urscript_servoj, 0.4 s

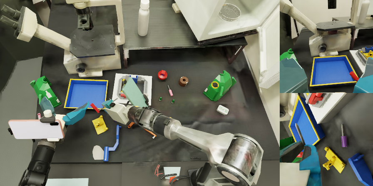R joints 50 91 -55 -18 14 -110, 327 78 88, 50 46 -73, -55 -48 -68, 3. L joints -1 40 -14 35 -13 108, 332 217 183, 96 -21 -17, -22 -98 -2, 36. Camera -2 10 846, 45 -10 -89, -12 -99 5
servoj([0.8806, 1.5902, -0.9570, -0.3103, 0.2501, -1.9181]) # right
rq_move(248) # right
servoj([-0.0193, 0.7030, -0.2523, 0.6057, -0.2316, 1.8819]) # left
rq_move(185) # left

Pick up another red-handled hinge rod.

servoj([0.6740, 1.4101, -0.6029, -0.5121, -0.1428, -2.0072]) # right
rq_move(255) # right
servoj([0.0114, 0.8298, -0.2891, 1.0054, -0.4856, 1.5734]) # left
rq_move(184) # left
